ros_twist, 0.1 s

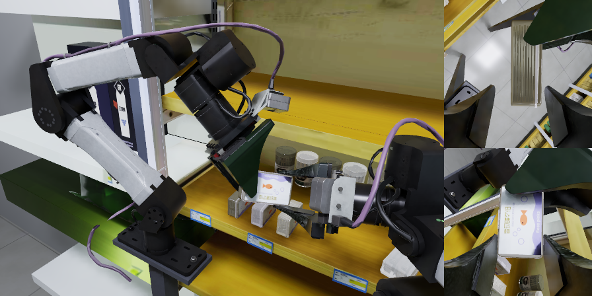R 56 -7 204, -23 97 -5, 44 15 89, 52. L 31 49 209, 20 -61 -76, -62 -69 39, 63. Camera -388 -174 499, 76 49 -43, 54 -84 0

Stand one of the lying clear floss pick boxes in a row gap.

right_twist: {linear: {x: 0.000, y: 0.000, z: 0.000}, angular: {x: 0.00, y: 0.00, z: 0.00}}
right_gripper: {position: 0.041}
left_twist: {linear: {x: 0.004, y: 0.011, z: -0.012}, angular: {x: 0.04, y: 0.01, z: 0.06}}
left_gripper: {position: 0.022}
